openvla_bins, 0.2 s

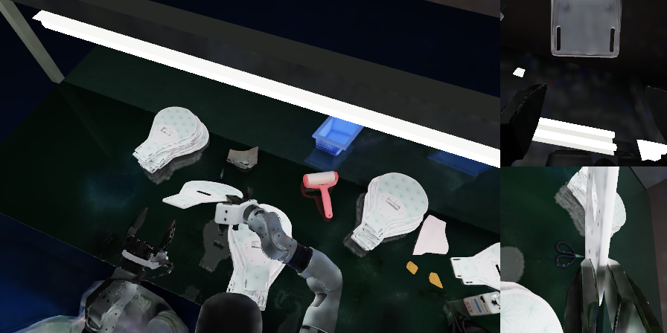R -62 90 878, -60 -27 75, 17 -96 -21, 7. L -217 119 741, 38 -87 32, -88 -24 40, 81. Camera 1079, 1 -49 -87

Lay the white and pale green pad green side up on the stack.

148 140 127 148 123 115 0 111 129 128 127 128 130 255
